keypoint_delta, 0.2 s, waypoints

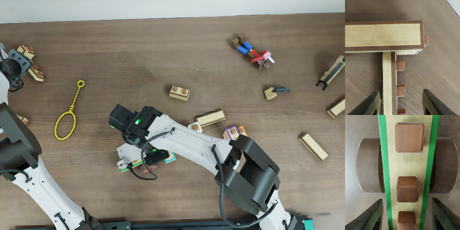R -53 837 200, 3 100 1, -41 0 91, 42. L -485 826 485, -7 78 62, 68 -42 60, 38. Camera 896, 0 94 35, 100 0 0

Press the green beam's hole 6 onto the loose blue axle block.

R499494501500500494496500502 L494521512492504494500500498
